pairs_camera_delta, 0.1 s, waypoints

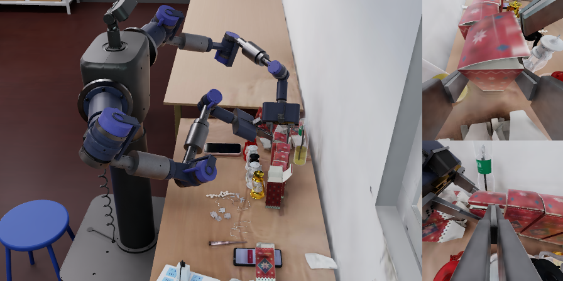R 242 -15 2037, 87 39 31, 4 57 -82, 0. L 289 4 2088, -9 96 -28, -99 -6 10, 59. Camera 1290, 0 -83 -56

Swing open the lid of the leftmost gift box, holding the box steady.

R: position x=+2 y=+2 z=+1 rotation rx=-0.1 ry=-0.6 rz=-0.3 | L: position x=-6 y=+1 z=-2 rotation rx=-0.5 ry=-0.1 rz=+0.2 grip=-11
